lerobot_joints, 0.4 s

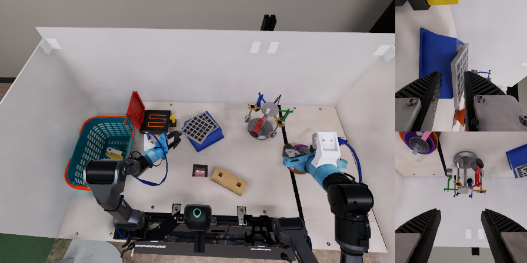R joints 3 41 -67 -4 70 3, 208 -285 483, 78 -2 -63, 1 100 -2, 63. L joints 1 100 -23 45 -62 -104, 366 142 244, 76 -60 -26, 21 -15 97, 31. Camera -89 29 1077, 50 3 -86, 4 -100 -1
{"right_j1.pos": 2.8, "right_j2.pos": 41.3, "right_j3.pos": -67.3, "right_j4.pos": -3.6, "right_j5.pos": 69.9, "right_j6.pos": 3.3, "right_grip.pos": 66, "left_j1.pos": 0.6, "left_j2.pos": 100.0, "left_j3.pos": -22.9, "left_j4.pos": 45.0, "left_j5.pos": -61.8, "left_j6.pos": -104.1, "left_grip.pos": 32}

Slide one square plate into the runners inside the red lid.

{"right_j1.pos": 2.8, "right_j2.pos": 41.3, "right_j3.pos": -67.3, "right_j4.pos": -3.6, "right_j5.pos": 69.9, "right_j6.pos": 3.3, "right_grip.pos": 67, "left_j1.pos": 0.9, "left_j2.pos": 100.2, "left_j3.pos": -23.3, "left_j4.pos": 45.0, "left_j5.pos": -62.1, "left_j6.pos": -103.6, "left_grip.pos": 32}
